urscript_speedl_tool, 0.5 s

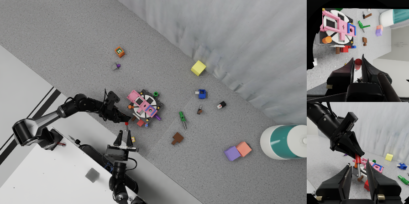R -118 1355 79, 12 1 99, 98 -17 -11, 31. L -120 1347 146, 76 62 -20, 47 -73 -49, 16. Camera 1503, 1 99 16, 100 -1 0

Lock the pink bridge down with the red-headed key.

speedl(in_tool([0.000, -0.001, 0.000, 0.00, 0.00, 0.00]), a=5) # right
rq_move(175) # right
speedl(in_tool([0.000, 0.000, 0.000, 0.00, 0.00, 0.01]), a=5) # left
rq_move(255) # left
